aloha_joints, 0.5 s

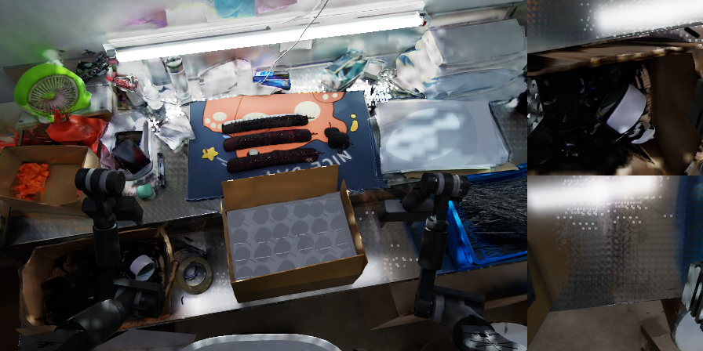R joints -70 75 101 -108 13 130 -7, 476 -435 172, 0 0 -100, -1 -100 0, 80. L joints -117 -98 98 -110 3 138 -7, 479 416 227, -2 -2 -100, -2 -100 2, 80. Camera 53 -19 1314, 47 0 -88, -2 -100 -2
[-2.038, -1.710, 1.714, -1.918, 0.052, 2.416, -0.127, 1.00, -1.223, 1.303, 1.769, -1.887, 0.229, 2.276, -0.126, 1.00]

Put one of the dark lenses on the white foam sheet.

[-2.063, -1.683, 1.772, -1.905, -0.127, 2.238, -0.013, 0.99, -1.222, 1.303, 1.769, -1.886, 0.229, 2.275, -0.126, 1.00]
